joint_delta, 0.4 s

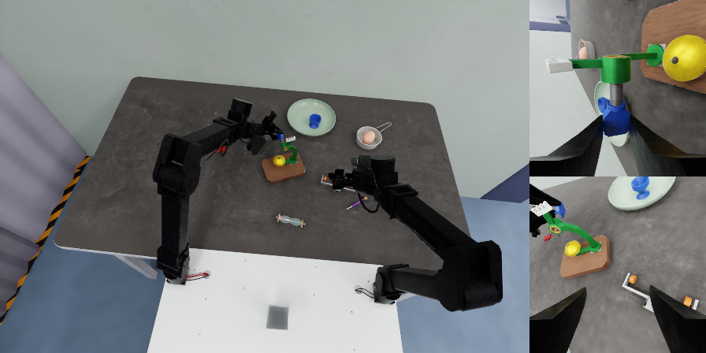R joints 16 69 38 -9 -18 13, 323 -168 117, 60 48 -64, 29 -88 -38, 70. L joints -17 114 83 -8 39 122, 473 41 118, 36 -77 -53, -19 49 -85, 26. Camera -181 40 911, 52 3 -86, 9 -100 1

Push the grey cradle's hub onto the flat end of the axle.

R500500500500500500499 L490485475513490491480
